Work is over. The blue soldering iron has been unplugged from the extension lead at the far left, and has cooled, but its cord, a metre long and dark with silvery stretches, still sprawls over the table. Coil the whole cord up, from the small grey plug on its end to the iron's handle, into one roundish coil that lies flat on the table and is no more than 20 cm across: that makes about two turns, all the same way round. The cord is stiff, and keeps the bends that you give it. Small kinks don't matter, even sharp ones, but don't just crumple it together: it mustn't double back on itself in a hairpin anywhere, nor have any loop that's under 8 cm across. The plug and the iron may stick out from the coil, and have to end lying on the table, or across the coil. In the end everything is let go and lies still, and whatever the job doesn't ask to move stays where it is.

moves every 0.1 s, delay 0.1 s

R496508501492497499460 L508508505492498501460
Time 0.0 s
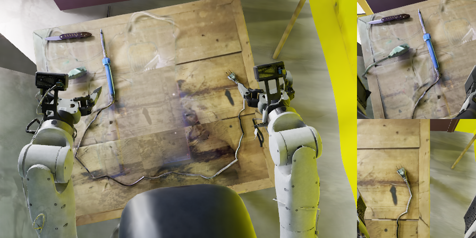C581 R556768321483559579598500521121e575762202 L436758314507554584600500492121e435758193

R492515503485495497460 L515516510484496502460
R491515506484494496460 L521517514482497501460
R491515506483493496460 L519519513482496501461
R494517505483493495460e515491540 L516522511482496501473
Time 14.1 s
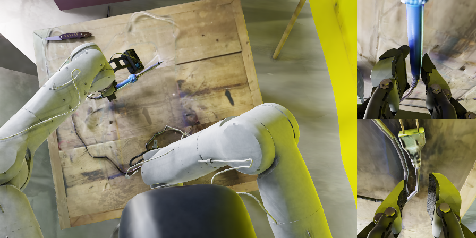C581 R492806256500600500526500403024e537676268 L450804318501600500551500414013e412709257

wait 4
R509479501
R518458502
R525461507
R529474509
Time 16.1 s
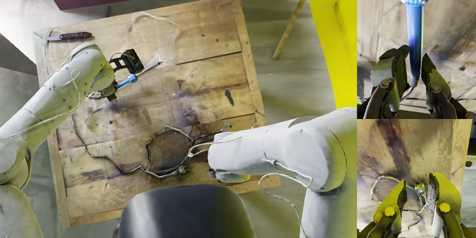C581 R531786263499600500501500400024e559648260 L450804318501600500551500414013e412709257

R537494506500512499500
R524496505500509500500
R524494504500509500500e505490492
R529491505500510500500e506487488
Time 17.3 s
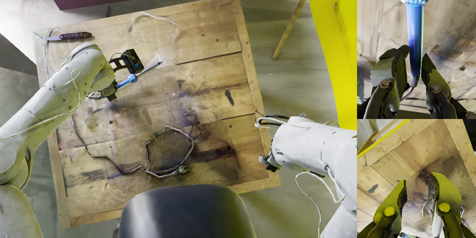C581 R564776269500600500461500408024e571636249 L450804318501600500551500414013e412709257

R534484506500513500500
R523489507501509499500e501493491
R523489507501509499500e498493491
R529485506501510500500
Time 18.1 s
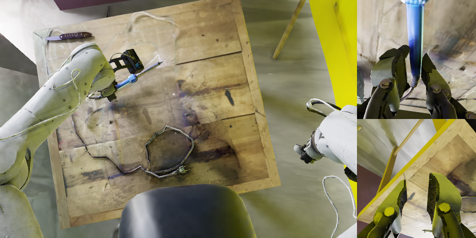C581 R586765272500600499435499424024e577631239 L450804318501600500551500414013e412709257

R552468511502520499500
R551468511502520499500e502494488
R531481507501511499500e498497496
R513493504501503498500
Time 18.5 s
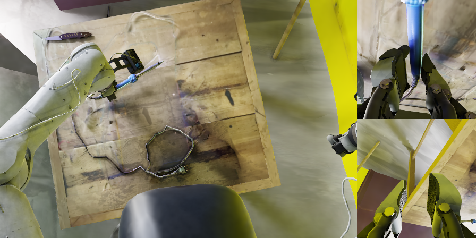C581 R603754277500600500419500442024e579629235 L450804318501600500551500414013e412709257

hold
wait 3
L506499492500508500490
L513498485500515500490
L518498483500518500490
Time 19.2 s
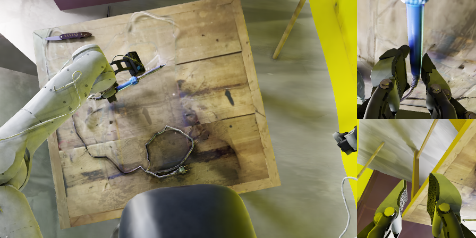C581 R603754277500600500419500442024e579628235 L452804315501600500542500409013e411708256

L519497485500518500490
L519497487500517500490
L520497489500517500490
L523498489500517500490
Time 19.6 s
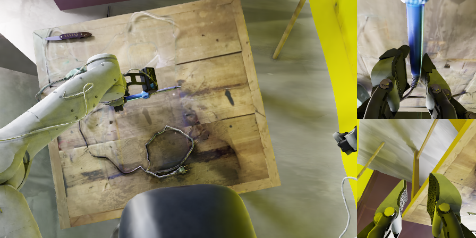C581 R603754277500600500419500442024e579628235 L460803310501600500517500401013e412707257

L524498490500517500490
L524498491500518500490
L524499492500518500490
L525500492500517500490e513504504
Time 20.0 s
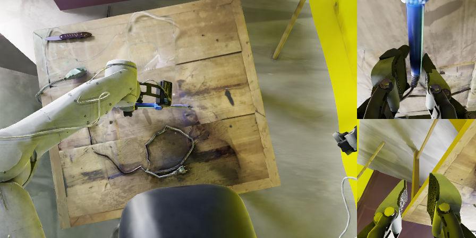C581 R603754277500600500419501442024e579628235 L469802306500600500491500400013e416707259

L526500492500517500490
L527500491500517499490
L527500492500517500490
L525501491500517500490
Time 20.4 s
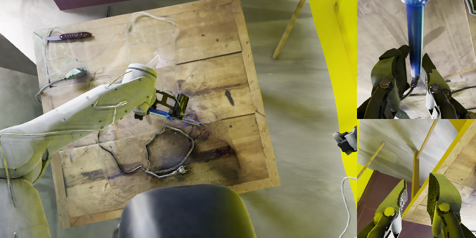C581 R603754277500600500419501442024e579628235 L479802304500600500467500406013e421707261

L526500492500517500490
L525500492500517500490e521488508
L526500492500517500490e523485509
L521499494501518501490
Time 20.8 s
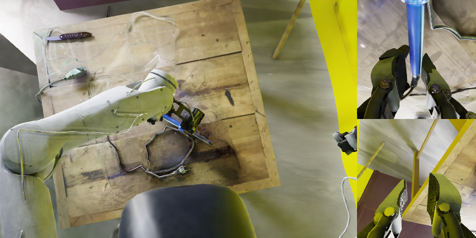C581 R603754277500600500419501442024e579628235 L490802300501600499444500417013e429705263

L522500492501517501490
L523500489500517500490
L522500489500518500490e527478506
L519499491501517501490
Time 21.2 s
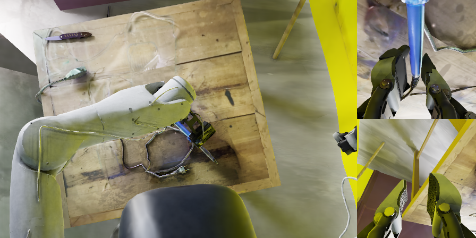C581 R603754277500600500419501442024e579628235 L499802296501600498425500434013e437701266

L518499490501517501490
L519500486500517500490e522487501
L518500485501518501490
L516499483501518501490
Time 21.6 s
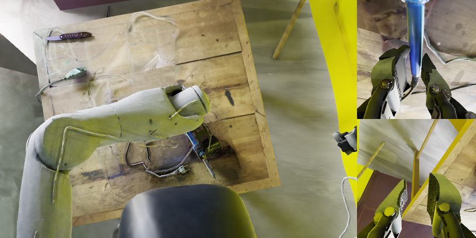C581 R603754277500600500419501442024e579628235 L507802291500600499411500455013e446695267

L515500480500517500490
L513500479500517500490e522480498
L512500478500518500490e525476497
L506499480501519502490
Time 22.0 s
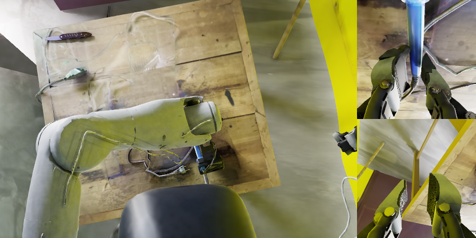C581 R603754277500600500419501442024e579628235 L513802283501600499402500479013e453690267

L504500479501518501490
L503500476500517500490
L500500474500517500490e512483496
L495500475500518500490e511482496
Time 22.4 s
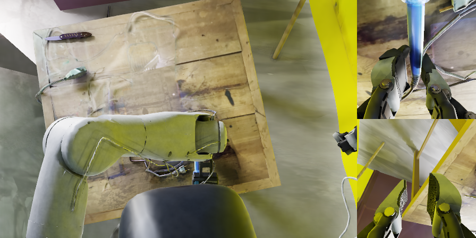C581 R603754277500600500419501442024e579628235 L515802272501600499400501507013e458684266

L490500476501518501490
L486500476501517501490
L484500474500518500490
L478500475499518500490
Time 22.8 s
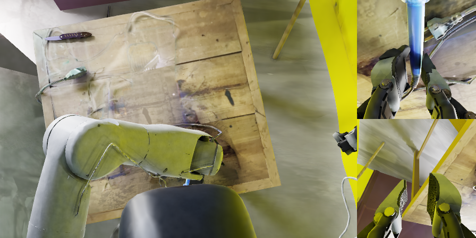C581 R603754277500600500419501442024e579628235 L511802263500600500405500530013e459678265

L473500476500517501490
L470500479500517501490
L469500480500517500490e484493502
L479500489500509501490e484500503
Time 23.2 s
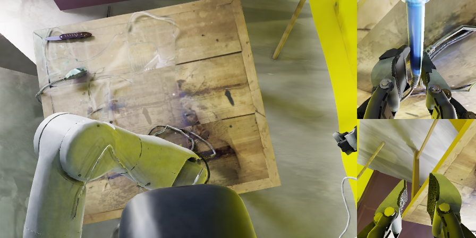C581 R603754277500600500419501442024e579628235 L500802255500600501416500554013e457674265

L478500489501509503490
L473500488504515504490
L479500491502510504490
L478500495503510504490
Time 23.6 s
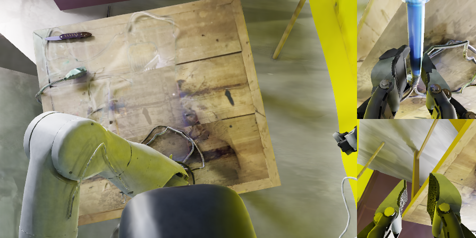C581 R603754277500600500419501442024e579628235 L490802250495600503424494565013e454672265

L472500498505515504490e500495499
L466502499505517506490e501496499
L471504503505515505490
L480503504504510503490
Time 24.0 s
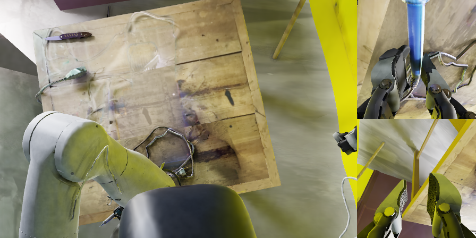C581 R603754277500600500419501442024e579628235 L480803251491599513441484579013e456670264

L486503506503508502490
L489503509503508502490
L489502509502507502490e497502501
L492502507502506502490e493503503
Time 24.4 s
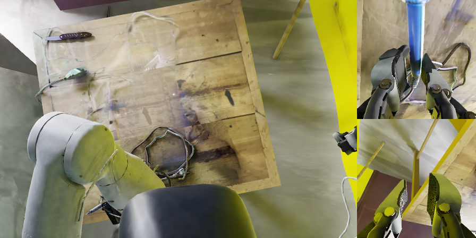C581 R603754277500600500419501442024e579628235 L475803254490598518451480585013e457669264

L493502505502504501490
L494502503501503501490
L496501502
L499504501504501502490
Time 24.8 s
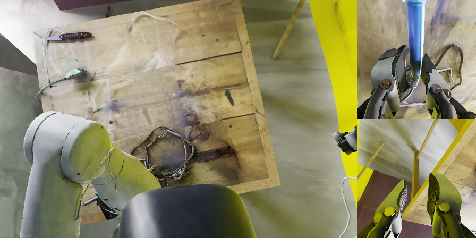C581 R603754277500600500419501442024e579628235 L472804256488597522455475586013e457672264

L500506501509501504490e508520503
L501508497509500504490e510525502
L503506495504500502490
L503503496
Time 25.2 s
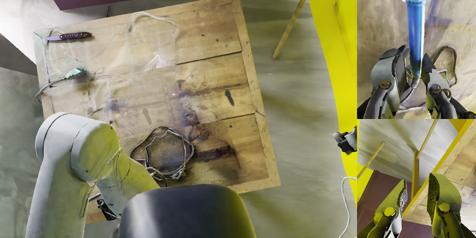C581 R603754277500600500419501442024e579628235 L471806256483594531457465583013e459676265

L502501499
L502501499
hold
hold
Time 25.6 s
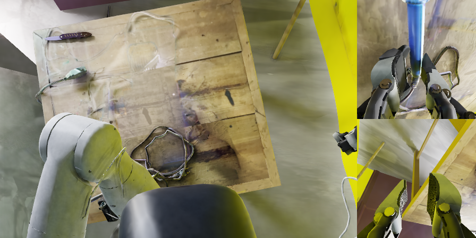C581 R603754277500600500419501442024e579628235 L472806256483594531457465583013e460677265

hold
hold
hold
hold
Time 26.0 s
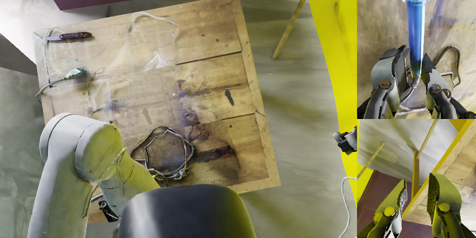C581 R603754277500600500419501442024e579628235 L472806256483594531457465583013e460677265

hold
R500500500500500500495 L500500500500500500517
R500500500500500500495 L500500500500500500517
L500500500500500500513
hold
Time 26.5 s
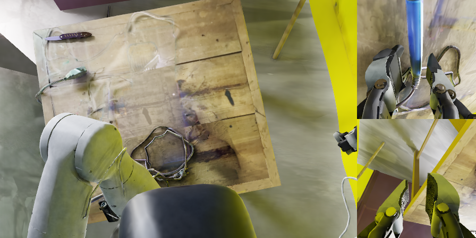C581 R603754277500600500419501442020e578628235 L472806256483594531457465583028e460677265

hold
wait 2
R486504500500497500500
R471507499500494500500
R462509498499492501500
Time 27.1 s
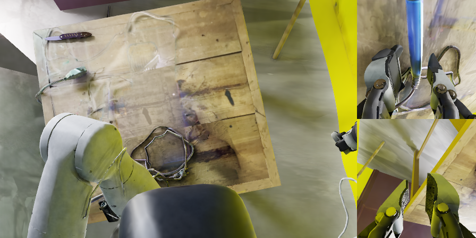C581 R598755277501600501421501439020e577628235 L472806256483594531457465583028e460676265

R475507498499495501500
R476507498500495501500 L495486501
R469509498500494500500 L491471502
R462510497499493500500 L489464504
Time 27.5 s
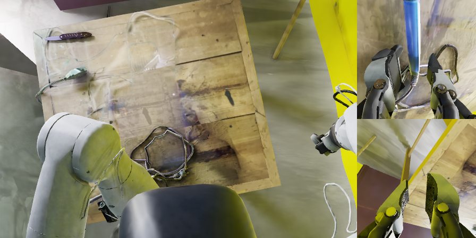C581 R587758276500600501426501433020e573628236 L470801256483594530457465583028e458672264

R475507497499495500500 L494477503
R476507497499495501500 L486483504499499499500e493474493
R469509498500494501500 L475482505498498499500e487469491
R463510497500492500500 L467477510500497500500
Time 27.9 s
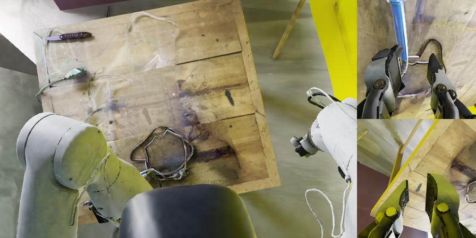C581 R574761275500600501432501427020e567628238 L463791257484595528455468583028e453659261

R476507497499494500500 L479485506
R476507497499495500500 L477491506498496499500
R470509498500494500500 L470494506496494498500
R464511496499492500500 L462492510497492499500
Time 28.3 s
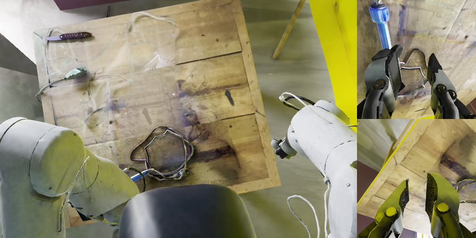C581 R565764275501600501437501422020e563629239 L454788258485596525451471582028e447652258

R476508496499495501500 L475494506498495499500e488487493
R476507497499495501500 L475493506498495499500
R470509498500494500500e484505507 L469492506497495498500
R464511498500492500500 L462490509497493498500
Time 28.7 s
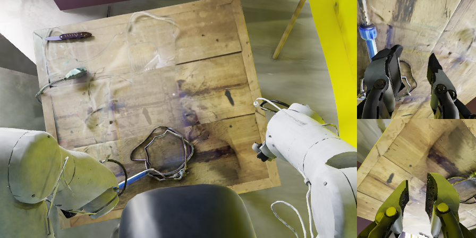C581 R553767273500600501443501418020e557631241 L443786260486597519444476580028e440646254

R476507498499494500500 L474493506498495499500
R476507499499495500500 L476490508499495499500
R470509499500494500500 L472486506497494497500
R464511498500492500500e497510513 L465483510498492498500
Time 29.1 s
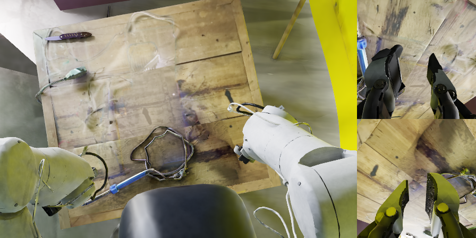C581 R542770272500600501450501413020e552633244 L432782261489598513438483576028e434641249

R476508498500495500500e506507511 L476488508499494499500
R474508498499495502500 L478487507499495499500
R469509498499494501500 L473483506497494497500
R463511498500493500500 L467479510498493497500
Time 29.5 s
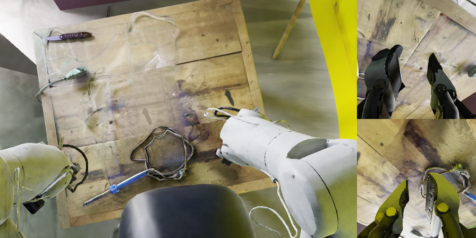C581 R531773272500600500457500410020e551637248 L422776263491599508431488571028e429635243

R476508498500494500500e502511513 L477486508500495499500
R476508498499494500500e506512515 L479485506499495499500
R468510498499495501500 L476481504497494497500
R462512498500493501500 L469477510498493497500
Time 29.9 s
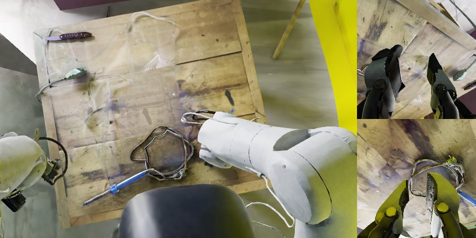C581 R520777271500600501464501407020e548641252 L413769265494600504425493566028e425631237

R476509497499495501500e499514513 L479485507499495498500e499494492
R477508498499495500500e503516515 L479484507500495499500e501495493
R469510498499494501500 L476479504498494498500
R462512497500493501500 L470475508498493497500
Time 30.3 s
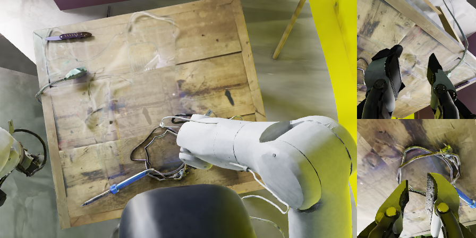C581 R507781270500600500473500404020e545648258 L402761266499600500420499560028e423629232

R476509497500495500500e497517512 L480484506499495498500
R476509497499495500500e501520515 L491494504
R469512498499494501500
R462514498500493502500
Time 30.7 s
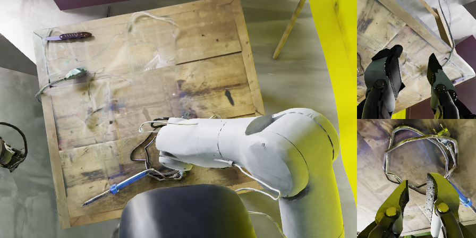C581 R498784270501600501480501402020e542655261 L399758268499600500418499557028e422628230

R476509497500495501500e497521511
R477509497499495500500e501524513
R469512497498495501500
R465514497499494501500
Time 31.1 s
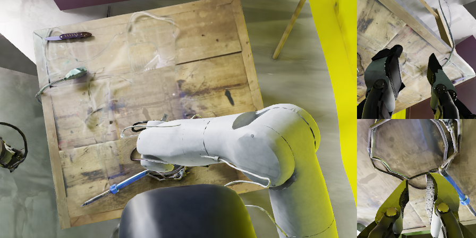C581 R486789269500600500488500401020e538665265 L399758268499600500418500557028e422628230

R477510497500495500500e495525508
R481509497500496500500e502526510
R480509496498497502500
R482508498499497501500
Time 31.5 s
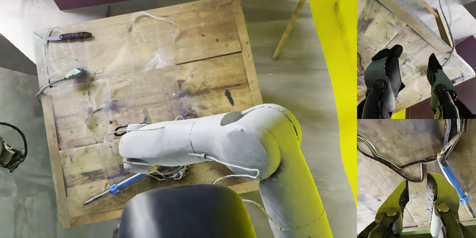C581 R479792268500600500494500400020e535672266 L399758267499600500418500557028e422628230

R486507499500497500500
R488506499e504521507
R492505499500498500500e509522509
R491504496
